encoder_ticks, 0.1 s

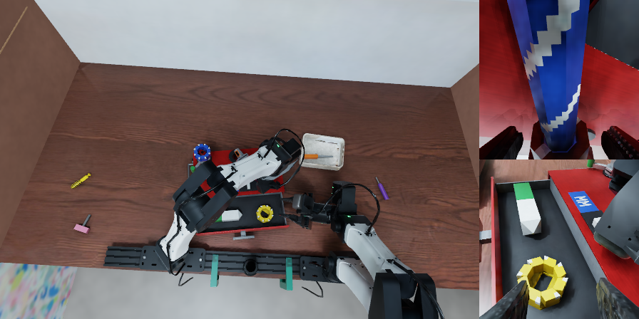R joints 4 65 13 -9 -65 -63, 173 -86 105, 17 91 -37, 99 -15 8, 45. L joints -48 119 86 -60 -30 91, 320 36 73, 33 38 -86, -67 74 6, 47. Camera -15 52 931, 38 1 -92, 7 -100 1
2090,2783,2201,1950,1305,1335,45,1499,3397,3028,1360,1712,3089,47

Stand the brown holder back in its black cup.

2097,2780,2210,1955,1297,1316,44,1499,3397,3028,1360,1712,3089,48
